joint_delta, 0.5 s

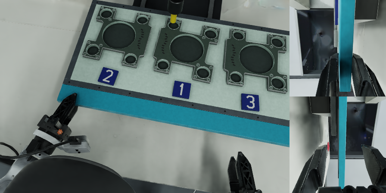R joints 39 -33 -20 -29 -51 -26 -15, 211 -218 114, 96 27 -1, 1 1 100, 47. L joints 18 46 -17 -39 59 19 7, 269 152 113, 97 -25 -1, -2 0 -100, 14. Camera 70 -55 682, 39 9 -92, 21 -98 0

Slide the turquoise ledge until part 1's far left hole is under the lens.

R450491513512508519535499 L503499506499500490500532
